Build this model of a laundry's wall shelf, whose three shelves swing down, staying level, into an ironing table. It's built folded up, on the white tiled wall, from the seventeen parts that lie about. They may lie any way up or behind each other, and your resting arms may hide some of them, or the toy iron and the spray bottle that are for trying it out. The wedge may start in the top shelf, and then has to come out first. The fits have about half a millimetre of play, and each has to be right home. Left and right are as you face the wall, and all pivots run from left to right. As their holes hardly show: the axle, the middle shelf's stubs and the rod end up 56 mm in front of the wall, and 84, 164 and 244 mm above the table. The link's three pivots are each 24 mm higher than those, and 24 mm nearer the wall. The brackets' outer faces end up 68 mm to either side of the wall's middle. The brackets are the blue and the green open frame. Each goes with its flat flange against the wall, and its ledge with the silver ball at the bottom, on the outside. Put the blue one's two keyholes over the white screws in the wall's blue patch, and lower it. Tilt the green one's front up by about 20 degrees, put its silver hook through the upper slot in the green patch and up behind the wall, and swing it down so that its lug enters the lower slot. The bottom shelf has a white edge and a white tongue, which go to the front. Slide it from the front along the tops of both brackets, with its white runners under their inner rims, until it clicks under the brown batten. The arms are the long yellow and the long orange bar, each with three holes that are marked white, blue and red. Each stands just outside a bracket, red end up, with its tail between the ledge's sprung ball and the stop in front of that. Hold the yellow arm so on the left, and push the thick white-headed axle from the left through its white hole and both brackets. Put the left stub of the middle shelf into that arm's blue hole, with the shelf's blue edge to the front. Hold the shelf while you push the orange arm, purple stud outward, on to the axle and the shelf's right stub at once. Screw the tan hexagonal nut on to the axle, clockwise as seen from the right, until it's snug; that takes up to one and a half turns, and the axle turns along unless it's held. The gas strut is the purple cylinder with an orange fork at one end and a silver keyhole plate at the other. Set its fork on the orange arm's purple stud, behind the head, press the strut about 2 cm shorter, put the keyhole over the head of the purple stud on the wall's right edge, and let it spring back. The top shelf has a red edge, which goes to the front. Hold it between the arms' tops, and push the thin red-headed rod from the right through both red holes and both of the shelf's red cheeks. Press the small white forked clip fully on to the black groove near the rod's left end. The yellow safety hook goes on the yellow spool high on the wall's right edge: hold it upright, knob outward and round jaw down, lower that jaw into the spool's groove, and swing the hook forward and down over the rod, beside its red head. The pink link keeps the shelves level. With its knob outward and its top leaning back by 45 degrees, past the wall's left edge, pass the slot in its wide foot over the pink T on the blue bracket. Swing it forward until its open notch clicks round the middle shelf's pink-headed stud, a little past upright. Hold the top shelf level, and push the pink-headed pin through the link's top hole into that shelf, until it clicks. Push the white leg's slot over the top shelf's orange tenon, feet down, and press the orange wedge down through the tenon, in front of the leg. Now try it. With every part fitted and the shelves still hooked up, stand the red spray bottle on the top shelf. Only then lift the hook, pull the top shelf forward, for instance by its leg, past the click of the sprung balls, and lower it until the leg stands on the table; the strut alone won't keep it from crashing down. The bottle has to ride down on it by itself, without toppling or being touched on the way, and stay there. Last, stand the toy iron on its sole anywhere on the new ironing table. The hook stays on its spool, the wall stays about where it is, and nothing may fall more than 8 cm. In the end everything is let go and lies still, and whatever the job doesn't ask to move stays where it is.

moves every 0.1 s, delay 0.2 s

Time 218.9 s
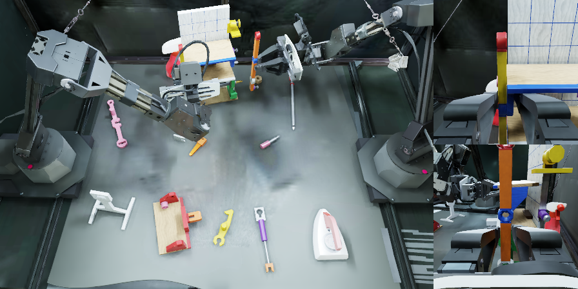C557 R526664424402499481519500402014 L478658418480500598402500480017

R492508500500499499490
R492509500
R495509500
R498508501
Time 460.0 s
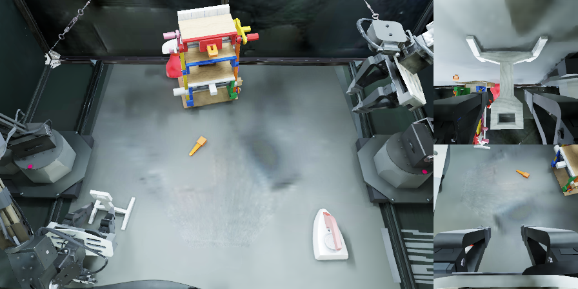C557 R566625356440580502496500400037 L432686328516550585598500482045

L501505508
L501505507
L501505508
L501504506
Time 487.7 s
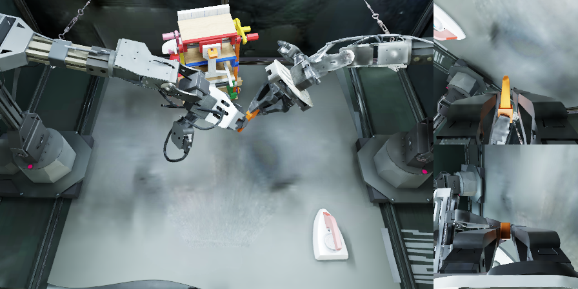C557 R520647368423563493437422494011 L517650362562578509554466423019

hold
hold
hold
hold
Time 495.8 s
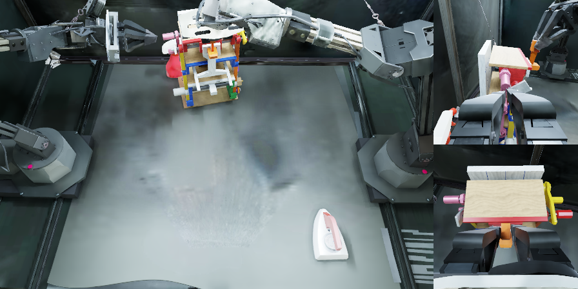C557 R498626409487575564402500481011 L464635418598515516483506598000

hold
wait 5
R500503499
R500505499
R500506499
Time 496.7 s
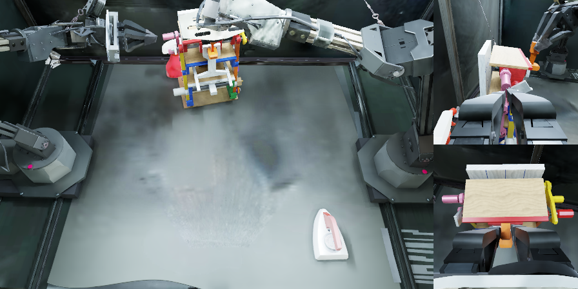C557 R498627409487575564402500481011 L464635418598515516483506598000

R500506500
R500507500
R500508500
R500507500
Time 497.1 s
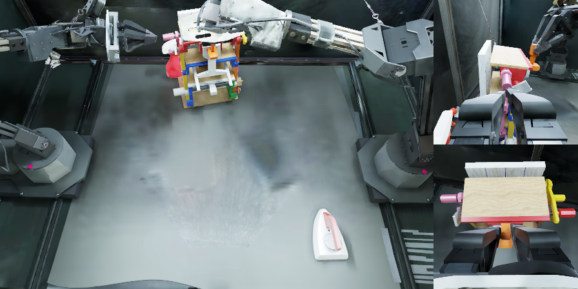C557 R498628409487575564402500481011 L464635418598515516483506598000

R500507499
R500507499
R499508500
R499509499
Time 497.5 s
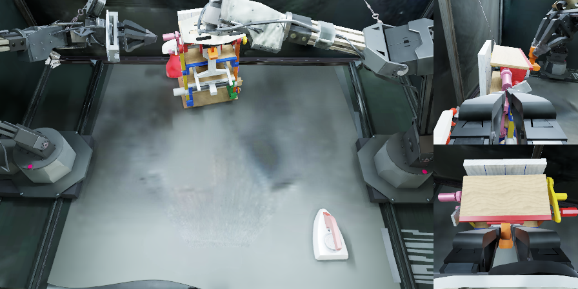C557 R498630409487575565402499481011 L464635418598515516483506598000

R499508499
R500508499
R500508499
R499508499
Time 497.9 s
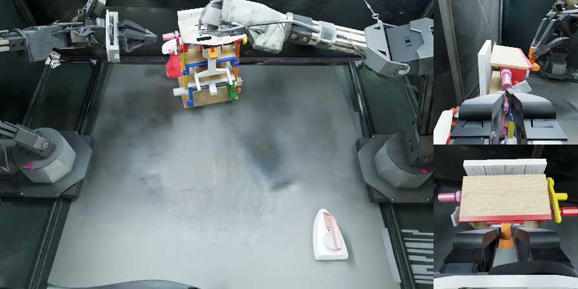C557 R498630409486575565402499481011 L464635418598515516483506598000

R499507499
R499507499
R499507499
R499506499
R499503499500504499490
R499501499499508499490
R499502499499512498490
R499504498500513499490
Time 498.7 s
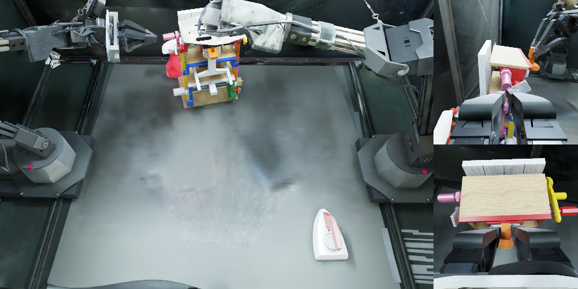C557 R499630409488575565401499483011 L464635418598515516483506598000

R499505499500503499490
R499505500500493499490
R500505500500486500490
R500505500500482500490
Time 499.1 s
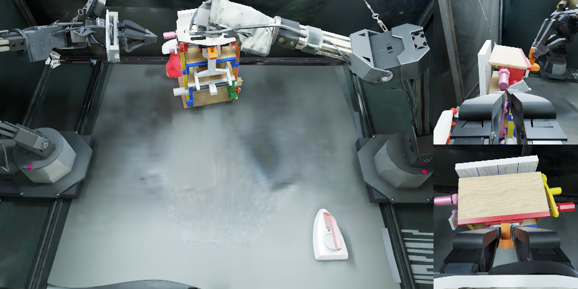C557 R498630409495575566400499493011 L464635418598515516483506598000

R500505500500482499490
R500506500499484499490
R499506500499496499490
R499507500499508499490
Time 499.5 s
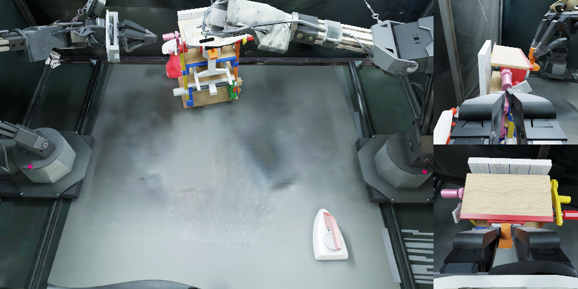C557 R498631409481574564404499472011 L464635418598515516483506598000

R498508500499511499490
R498508499499510498490
R498508499500505498490
R498508499
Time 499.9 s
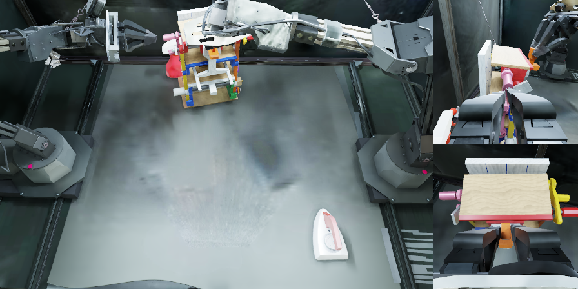C557 R499631409484575565403498478011 L464635418598515516483506598000

R498509499
R498509499
R500500500500500500490
R500500500
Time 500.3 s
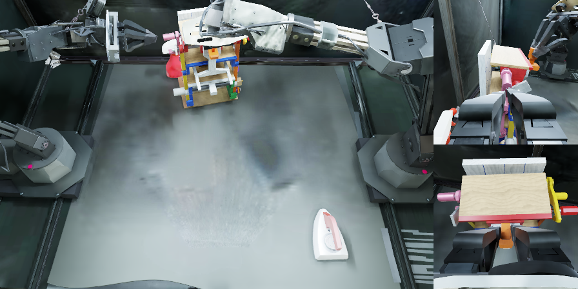C557 R499631409486574565402498481011 L464635418598515516483506598000

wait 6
R500501500500497500490
R501502500500494500490
R501503500500501500490
R501505500500509500490
R500506500500503499490
R499508500500493499490
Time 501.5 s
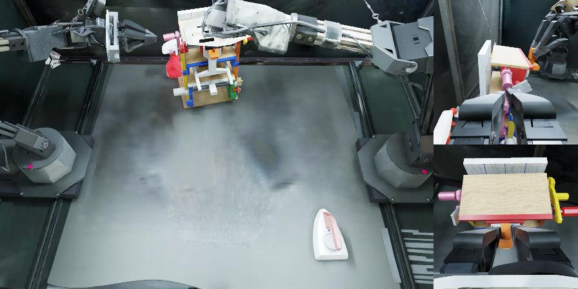C557 R499631409485574565402497480011 L464635418598515516483506598000

R500509502500497499490
R500509502499506499490
R500510501499505498490
R500511501500500498490
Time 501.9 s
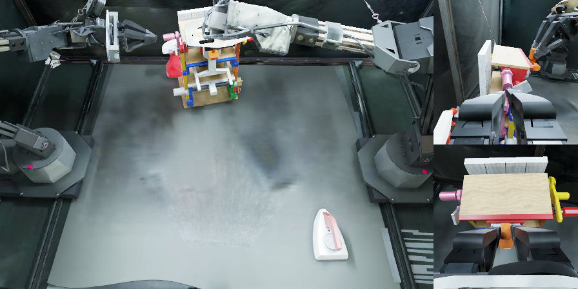C557 R499631409483574566402496480011 L464635418598515516483506598000

R500511502
R500512502
R500512502
R500513502
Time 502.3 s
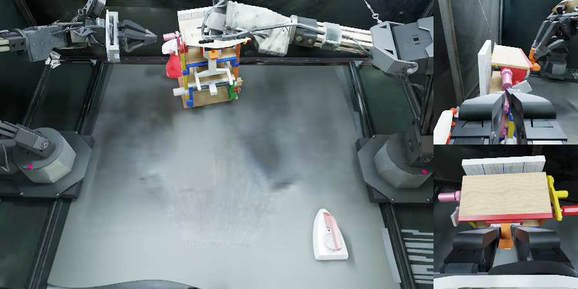C557 R499631409484573566402496481011 L464635418598515516483506598000

R500500500500500500490
hold
R500500500
hold
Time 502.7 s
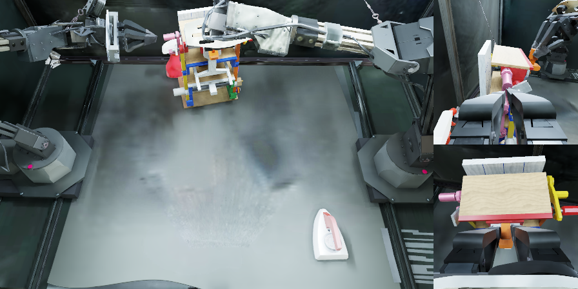C557 R499631409484573566402496481011 L464635418598515516483506598000

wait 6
R500499499
R500498499
R499497499
R499496499
R499497500
R498497500
R498497500
R498499500
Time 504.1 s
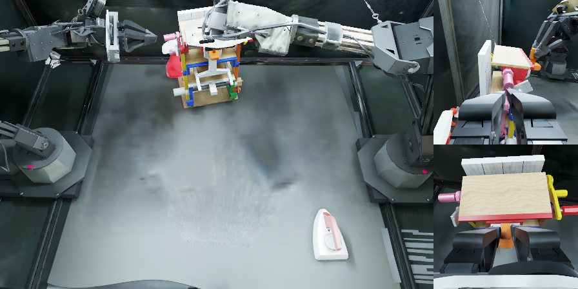C557 R499631409484574566402496481011 L464635418598515516483506598000

R499501500
R499502501
R500500500
R500500500
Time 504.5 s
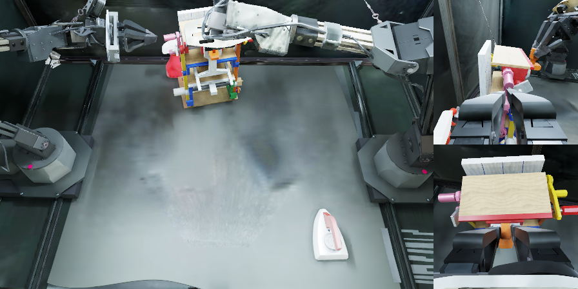C557 R499631409484574566402496481011 L464635418598515516483506598000

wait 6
R500500500500500500514
R500500500500500500513
R500500500500500500510
hold
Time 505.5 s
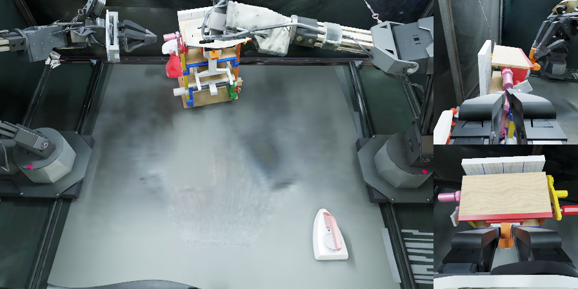C557 R499631409484574566402496481017 L464635418598515516483506598000

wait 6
L502500501
L505500501
L506499502
L507499502
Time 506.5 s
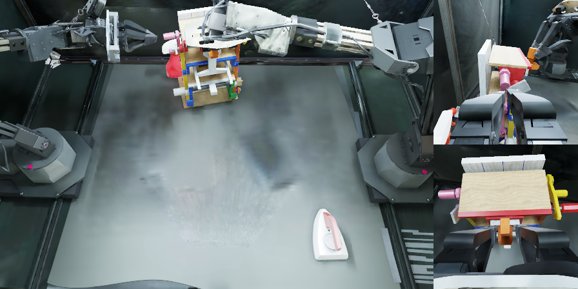C557 R499631409484574566402496481023 L464635418598515516483506598000

L507499503
L507499503
L507499503
L506499503
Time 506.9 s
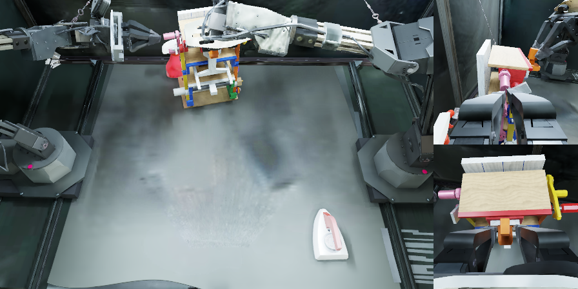C557 R499631409484574566402496481023 L466635419598515516483507598000

L504498502
L502498501
L501498501
L501498501
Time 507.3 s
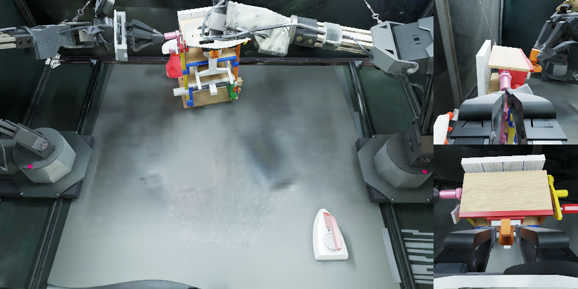C557 R499631409484574566402496481023 L468636419598515516483507598000

L501498501
hold
hold
hold
R502493494500500500516 L491500497501500500540
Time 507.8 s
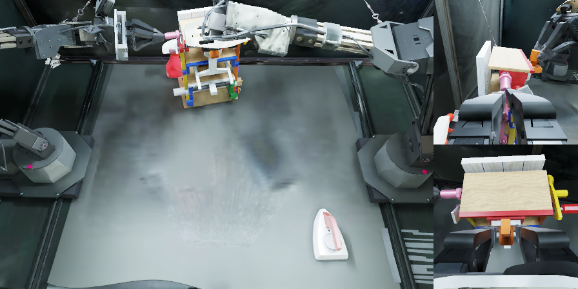C557 R499631409484574566402496481023 L468635419598515516483506598000

R503487488500500500516 L481500495501500500540
R506480479501499498509 L469499489502493502540
R507476471503496497500 L462499484503486504530
R514480461509491490500 L459497476504480507517
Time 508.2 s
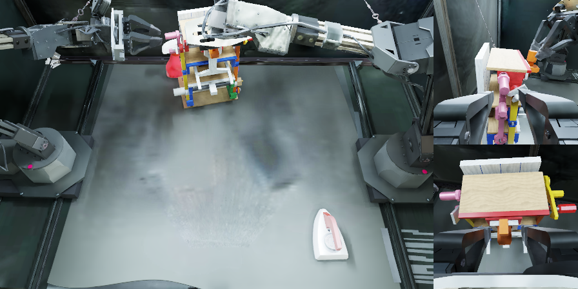C557 R500629408486574566402497483038 L465634418598514517483504598037

R521484456514487484500 L457498472504477509507
R532495451508480483500 L464503475504480509500
R539501449501475485500 L471507482504484509500
R540501463489474492500 L477510489502488508500
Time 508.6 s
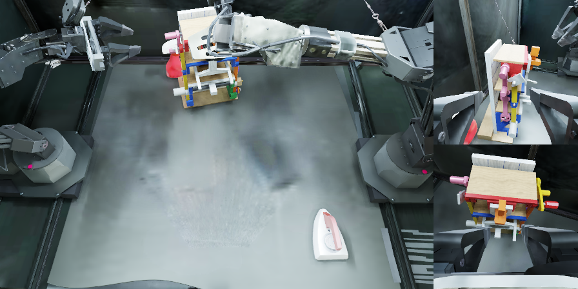C557 R504624395488569572405513471038 L452631410590519539461497592060

R537503474480475495500 L481510494502490508500
R531502489473479498500 L484512497502492508500
R528501500469483499500 L487512499503493508500
R523500510467486501500 L489514501503494508500
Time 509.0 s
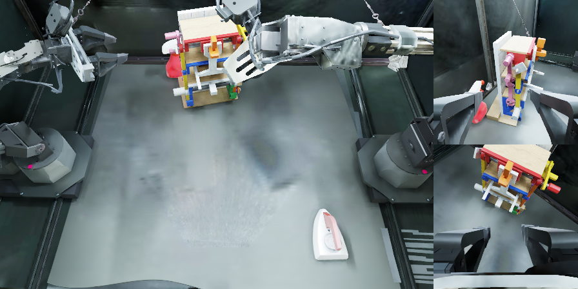C557 R516623381474580554421515440039 L444632405582525551448496585060

R520500513466488502500 L490514503503494509500
R515500519465490504500 L490522508502493511500
R513499522464490505500 L491529513501493513500
R509497528464491507500 L494536520499495513500
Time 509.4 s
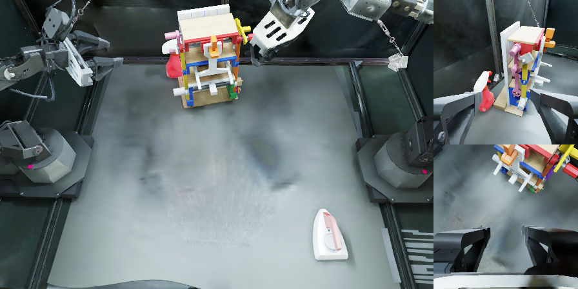C557 R525623385466593515434488426039 L440635405576531557442493581060

R506500531463492508500 L498540526497496513500
R504503535463493509500 L499535527495497509500
R503504539463493511500 L500530523494498506500
R503508543463493513500 L501527522493498503500
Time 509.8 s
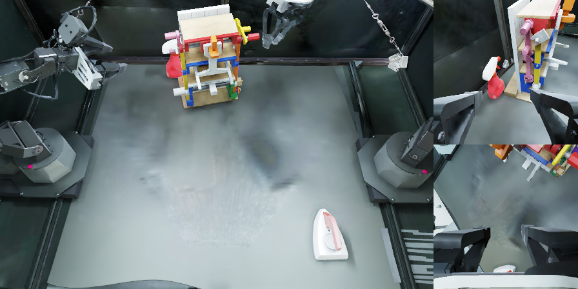C557 R529622396459587473443453432039 L440644411569541560441484579060

R503510547464494515500 L502525523493497502500
R503514551465496518500 L503524526492498502500
R502516554466497520500 L505522528493499502500
R501521556471501522500 L510528537491502503500
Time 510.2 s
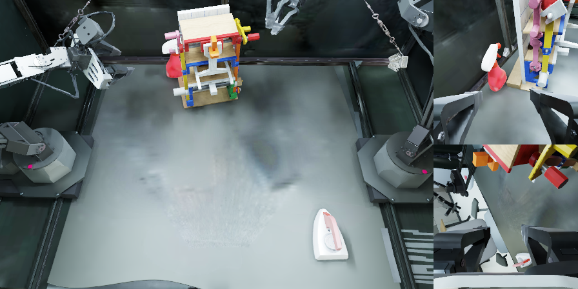C557 R532626412450562439456421456039 L442653417567549556445482581060

R500525557476504523500 L514534545489505505500
R497524549481508522500 L519538552487510506500
R494522541483510521500 L523539555487515507500
R490514524487510520500 L523534550488519507500
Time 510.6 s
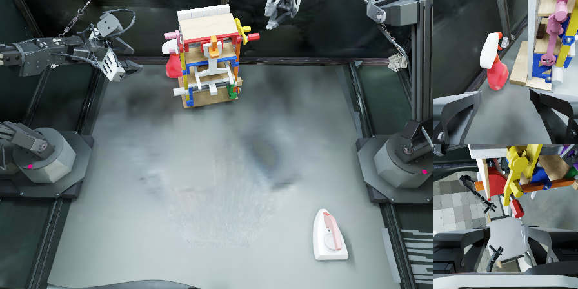C557 R532635431438527426476404486039 L447664430567558546452486587060

R487508512488510518500 L522530543490522507500
R486502499492506512500 L520524531491522505500
R486500492495503507500 L518520522492522503500
R489498491497501505500 L514515513495514501500
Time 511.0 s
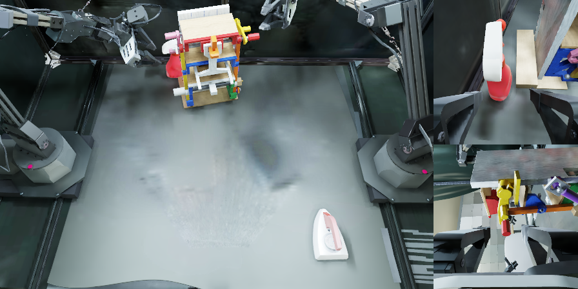C557 R530641440427504432494400501039 L457676446570569520476495597060

R492495492498500504500 L511513508497506500500
R496493495499500504500 L505506505
R499492497499500504500 L501501502
R499492497499500504500 L500497501
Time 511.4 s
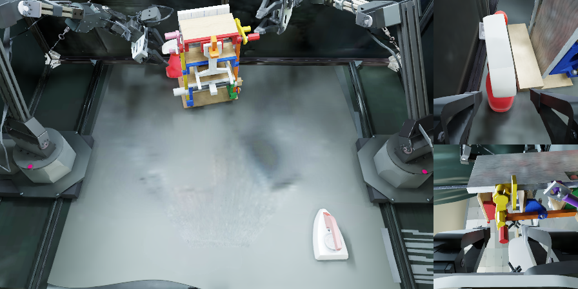C557 R527643439425501433496400504039 L462683450571571504492502600060

R499493497499500504500 L500497500
R499493497 L500496500
R499495497 L500496500
R500495498 L499496501
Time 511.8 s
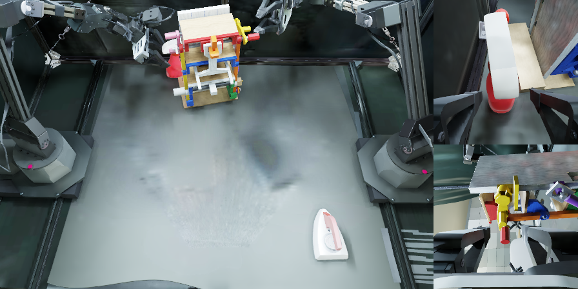C557 R527642439425499434498400505039 L463683451571571504492502600060

R500496498 L499496501
R500498499 L499497501
L499497501
L499497501
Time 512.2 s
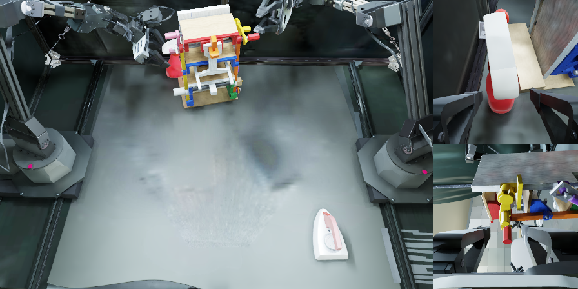C557 R526641438425498433499400505039 L463683451571571504492502600060

hold
hold
hold
hold
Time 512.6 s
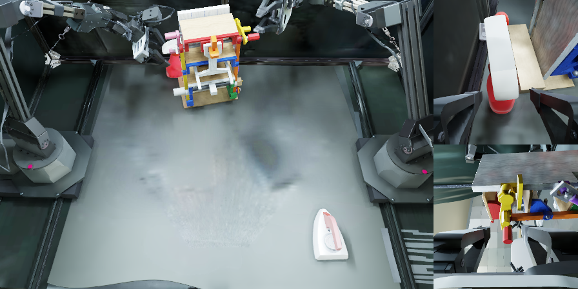C557 R526641438425498433499400505039 L463682451571571505492502600060

hold
L506507500
L511512501
L513513500
L513515499
L512514499
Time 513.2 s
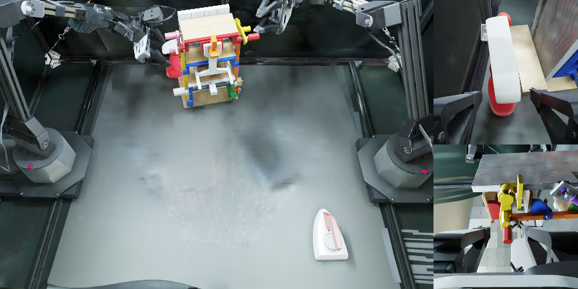C557 R526641438425498433499400505039 L464683451571570506491501600060

L511513500
L509512499
L508512499
L508512499
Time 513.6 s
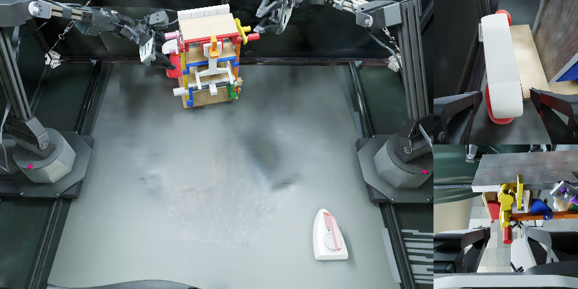C557 R526641438425497433499400505039 L467686452571570506491501600060

L509512499
L508510499
L506508499
L503506498
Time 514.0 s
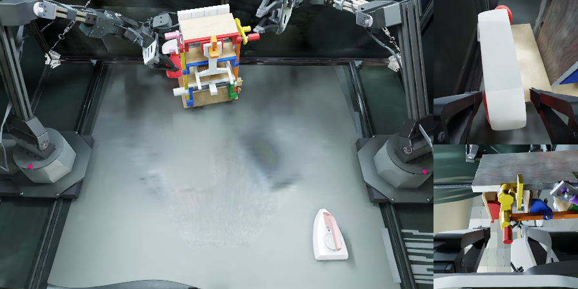C557 R526641438425498433499400505039 L469688452571570506491501600060

L502505499
L502505499
L502505499
L502505498
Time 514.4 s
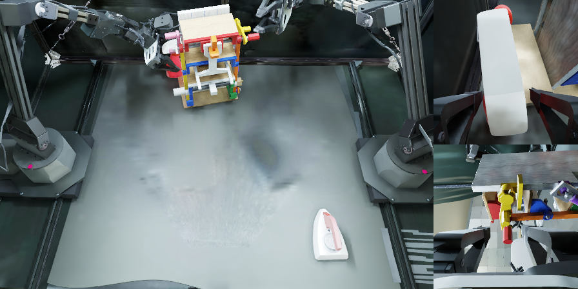C557 R526641438425497433499400505039 L470689452571570506491501600060

L502503499
hold
hold
hold
